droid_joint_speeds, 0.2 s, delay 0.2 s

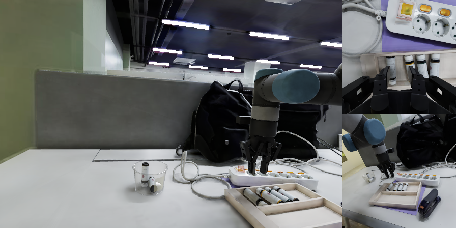R joints -196 -75 124 -139 -90 -16, 486 -2 104, 0 0 -100, -1 -100 0, 33. Camera 33 383 312, 97 -20 -10, -19 -98 6

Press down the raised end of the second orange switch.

[-0.04, 0.13, -0.20, 0.09, 0.00, 0.08, 0.62]
